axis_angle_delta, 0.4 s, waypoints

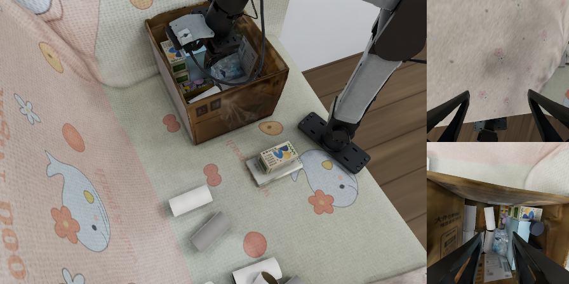R 187 -630 210, 26 -26 -93, -19 -96 21, 50. L 272 249 304, 47 -1 -88, -2 -100 0, 98. Camera 474 -280 671, -31 -33 -89, -74 67 1

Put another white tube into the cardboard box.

right position: 5.6 9.4 3.8; rotation: 0.66 0.72 0.24 7.5; gripper: 5.7
left position: 0.0 0.0 0.0; gripper: 9.8
